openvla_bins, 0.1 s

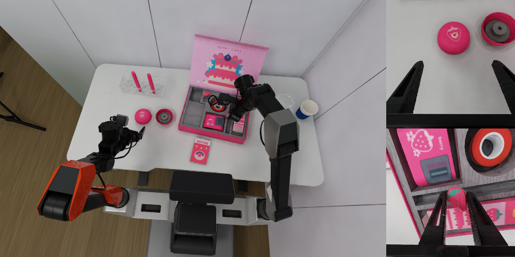R 170 -58 913, -32 26 91, 38 -85 37, 26. L -266 -7 884, 16 -54 83, 98 20 -7, 94. Camera 907, 2 -39 -92

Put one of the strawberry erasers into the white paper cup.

128 129 129 127 128 128 40 128 128 128 128 128 128 241
